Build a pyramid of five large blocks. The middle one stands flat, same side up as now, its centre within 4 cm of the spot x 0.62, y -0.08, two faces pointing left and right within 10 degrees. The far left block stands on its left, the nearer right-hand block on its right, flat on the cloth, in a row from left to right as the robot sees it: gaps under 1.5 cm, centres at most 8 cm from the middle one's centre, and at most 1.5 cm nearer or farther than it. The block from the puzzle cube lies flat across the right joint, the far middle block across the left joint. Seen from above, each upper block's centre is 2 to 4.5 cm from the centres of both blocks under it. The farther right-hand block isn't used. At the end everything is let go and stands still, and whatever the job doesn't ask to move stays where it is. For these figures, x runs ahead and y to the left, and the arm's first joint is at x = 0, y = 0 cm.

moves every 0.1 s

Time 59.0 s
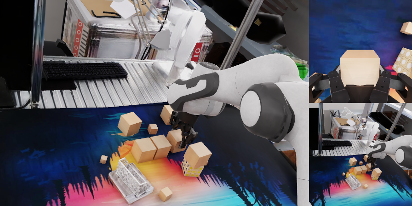C534 R579696473502600497551497414057e592571374

R492495488503501502490
R494493490502501502490
R496491491502501502490
R498490492502501502490
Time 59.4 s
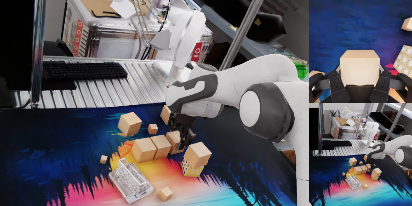C534 R577697472502600497552497414057e592571374

R498490493502501502490
R498490493502501502490
R498491493502501502490
R498492492
R500496491
